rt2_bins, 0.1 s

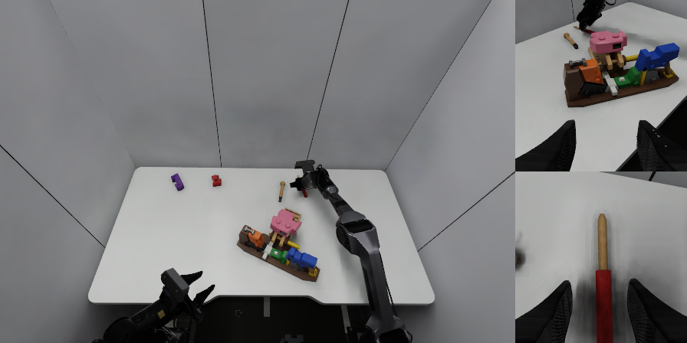R 602 -162 33, 50 8 -86, 21 -98 3, 38. L 124 185 220, 65 -62 -44, -69 -73 0, 43. Camera -101 59 970, 63 -2 -77, 0 -100 2

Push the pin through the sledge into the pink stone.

0 129 128 126 128 128 128 161 128 128 128 128 128 128 146
